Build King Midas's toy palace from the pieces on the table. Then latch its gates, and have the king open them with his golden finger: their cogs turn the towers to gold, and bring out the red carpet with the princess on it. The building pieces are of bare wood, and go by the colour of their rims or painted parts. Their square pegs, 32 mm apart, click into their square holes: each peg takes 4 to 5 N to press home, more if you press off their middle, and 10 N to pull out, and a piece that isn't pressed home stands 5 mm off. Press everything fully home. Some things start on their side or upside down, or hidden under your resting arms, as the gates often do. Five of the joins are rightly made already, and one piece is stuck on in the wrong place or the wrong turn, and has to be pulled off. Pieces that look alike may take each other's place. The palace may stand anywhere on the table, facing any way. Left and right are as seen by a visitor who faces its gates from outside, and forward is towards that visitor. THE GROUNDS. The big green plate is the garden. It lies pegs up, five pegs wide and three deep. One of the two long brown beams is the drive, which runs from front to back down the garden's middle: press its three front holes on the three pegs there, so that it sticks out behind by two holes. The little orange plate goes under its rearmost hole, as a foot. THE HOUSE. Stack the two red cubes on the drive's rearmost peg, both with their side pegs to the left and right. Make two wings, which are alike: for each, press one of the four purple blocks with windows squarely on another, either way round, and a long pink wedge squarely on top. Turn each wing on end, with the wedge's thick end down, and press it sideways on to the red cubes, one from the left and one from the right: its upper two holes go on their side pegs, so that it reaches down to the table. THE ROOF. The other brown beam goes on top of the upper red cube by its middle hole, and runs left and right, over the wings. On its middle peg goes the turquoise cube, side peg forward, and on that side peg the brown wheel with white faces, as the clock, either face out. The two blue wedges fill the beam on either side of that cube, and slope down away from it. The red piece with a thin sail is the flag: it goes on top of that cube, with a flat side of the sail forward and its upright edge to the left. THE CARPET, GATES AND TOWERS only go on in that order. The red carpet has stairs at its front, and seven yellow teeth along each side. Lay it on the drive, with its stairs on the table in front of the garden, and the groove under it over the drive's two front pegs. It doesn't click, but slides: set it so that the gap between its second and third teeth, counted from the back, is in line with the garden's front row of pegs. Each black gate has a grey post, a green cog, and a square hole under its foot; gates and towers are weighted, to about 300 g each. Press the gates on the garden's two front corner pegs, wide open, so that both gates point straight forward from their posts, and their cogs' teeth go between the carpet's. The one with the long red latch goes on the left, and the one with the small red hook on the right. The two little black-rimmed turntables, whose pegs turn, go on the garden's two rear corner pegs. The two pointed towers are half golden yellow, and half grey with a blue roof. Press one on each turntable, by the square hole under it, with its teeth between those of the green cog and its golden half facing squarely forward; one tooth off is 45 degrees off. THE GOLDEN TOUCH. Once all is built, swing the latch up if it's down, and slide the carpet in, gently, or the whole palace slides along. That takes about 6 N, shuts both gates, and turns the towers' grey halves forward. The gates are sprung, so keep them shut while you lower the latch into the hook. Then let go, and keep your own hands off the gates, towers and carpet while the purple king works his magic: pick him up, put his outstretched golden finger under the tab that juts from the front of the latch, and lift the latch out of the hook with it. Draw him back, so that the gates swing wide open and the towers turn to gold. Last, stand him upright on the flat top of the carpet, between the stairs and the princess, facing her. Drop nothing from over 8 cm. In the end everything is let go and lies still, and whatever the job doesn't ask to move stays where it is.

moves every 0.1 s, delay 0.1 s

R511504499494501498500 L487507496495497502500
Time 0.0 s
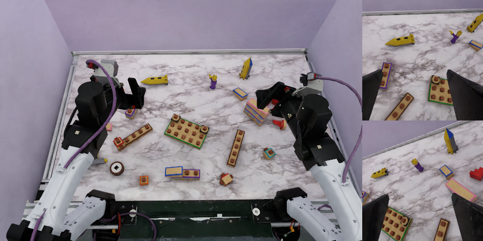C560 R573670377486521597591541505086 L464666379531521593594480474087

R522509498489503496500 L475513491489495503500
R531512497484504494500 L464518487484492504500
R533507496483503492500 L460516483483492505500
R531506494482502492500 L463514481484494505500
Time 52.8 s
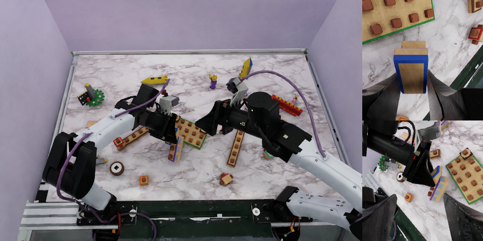C560 R519674355421532553561555558064 L497718357568573511564449443031

R504438492533474522500 L519466512530522480490
R506441489535474519500 L519466511530522480490
R508449487536474516500 L518465510531521480490
R511454486537474514500 L517464509531521480490
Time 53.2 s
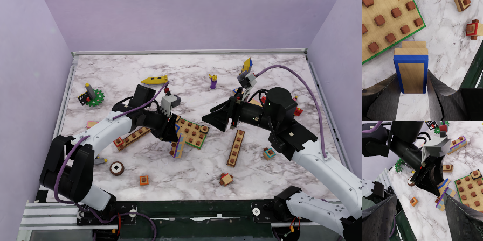C560 R523667356410512541541552575064 L499715358577563511548454425031

R512466488537474511500 L516463508532521480490
R513478490537474508500 L516462508533521480490
R510495496533475505500 L515463507532520481490
R507507500529476503500 L514464505530518482490
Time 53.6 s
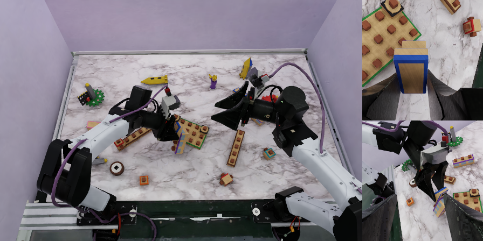C560 R527665357403497525522538590064 L501712359584553510532466412031

R504510502526479502500 L513465505528516484490
R501513502522482502500 L512465503526515484490
R500515503520485502500 L512466503526515485490
R499519504518486502500 L511466502525515485490
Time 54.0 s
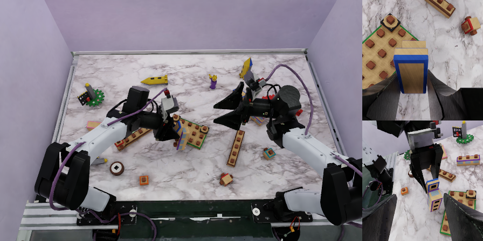C560 R528675360400496508506529596064 L502709359589544509520478404031

R499511503516490502500 L510469502522513487490
R496512501516491502500 L509471502518510488490
R493509499517493503500 L508474502515508490490
R491511500517493503500 L507476501513507491490
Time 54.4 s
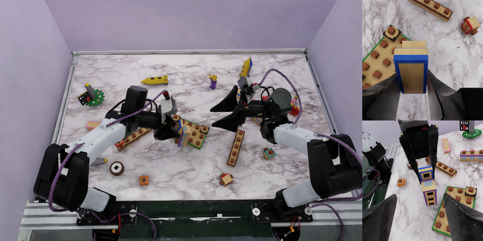C560 R528685363400496499498525597064 L503707359592539507512488402031

R492509500515494503500 L507476501512506491490
R488503496516495503500 L507477501511505491490
R486496494517496503500 L507477501510505492490
R486495494517497503500 L507477502510505492490
